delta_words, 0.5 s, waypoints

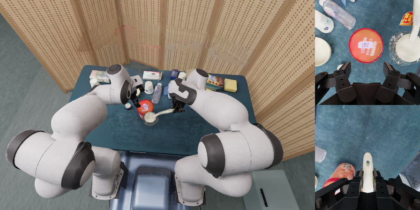R 121 934 513, -33 94 -10, 30 0 -95, 16. L -109 896 548, 22 97 9, 41 -1 -91, 62. Camera 1131, 2 86 50, 100 -2 0

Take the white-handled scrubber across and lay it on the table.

R right 115 down 46 away 5 tipaway 0 close 15 L left 77 down 47 away 76 tipnear 4 ccw 6 tipleft 6
